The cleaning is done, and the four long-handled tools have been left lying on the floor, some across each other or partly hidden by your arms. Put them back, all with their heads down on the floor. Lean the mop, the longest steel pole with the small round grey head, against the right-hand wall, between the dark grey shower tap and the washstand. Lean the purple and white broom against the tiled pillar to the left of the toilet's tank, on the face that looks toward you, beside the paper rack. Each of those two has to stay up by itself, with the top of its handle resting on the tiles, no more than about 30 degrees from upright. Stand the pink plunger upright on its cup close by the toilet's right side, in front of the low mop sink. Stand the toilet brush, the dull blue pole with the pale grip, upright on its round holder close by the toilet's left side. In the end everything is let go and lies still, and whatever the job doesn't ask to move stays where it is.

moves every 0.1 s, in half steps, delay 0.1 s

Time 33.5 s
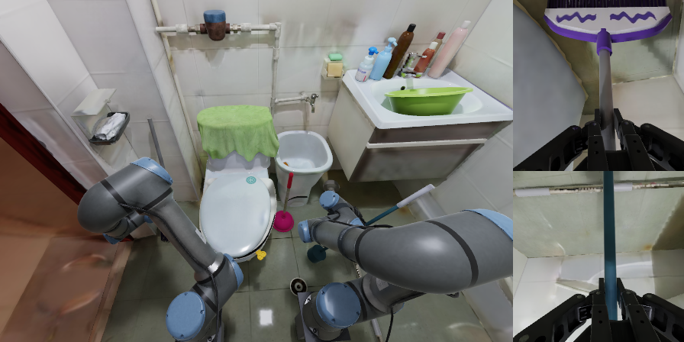C548 R624727370572569499501500600017 L374763429526585545404517524020

L504514516492500503490
L503510508494500501490
L502506502
L500500500
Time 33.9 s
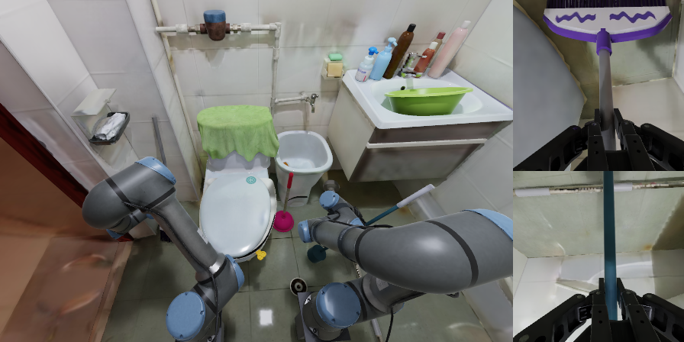C548 R624727370572569499501500600017 L374764432525587542404516523021

L500500500
hold
hold
hold
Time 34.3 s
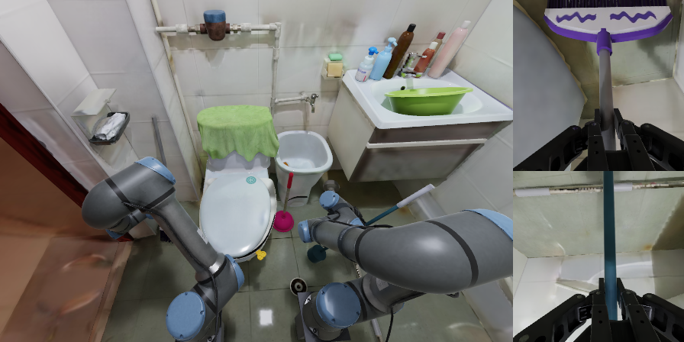C548 R624727370572569499501500600017 L374764432526587542404517524020

L498498500500498502540
L498496500500498502540
L498496500500500502540
L502498500500502500533
